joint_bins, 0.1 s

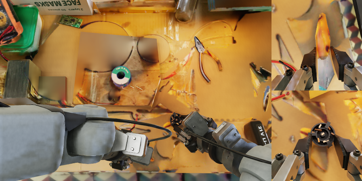R joints -28 38 -41 100 55 -29 5, 472 -75 15, 45 45 -77, 71 -71 0, 34. L joints 144 71 -68 -96 -61 23 21, 385 46 17, -4 -17 -98, -98 21 0, 21. Camera 320 -16 845, 28 6 -96, 1 -100 -6

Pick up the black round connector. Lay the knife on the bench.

128 128 128 128 128 128 128 0 128 128 128 128 127 128 128 0
